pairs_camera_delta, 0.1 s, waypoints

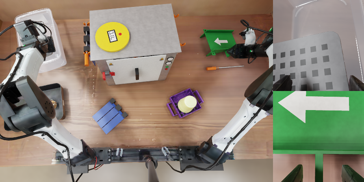R 498 -207 820, -27 -22 94, 96 -11 25, 38. L -448 -227 756, -40 -36 84, 92 -19 35, 57. Camera 783, -1 -30 -96

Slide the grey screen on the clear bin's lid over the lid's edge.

R: position x=-9 y=+6 z=+21 rotation rx=-1.9 ry=-0.3 rz=+0.4 grip=+1 | L: position x=-15 y=+10 z=-1 rotation rx=-0.6 ry=-0.4 rz=-1.2 grip=-1
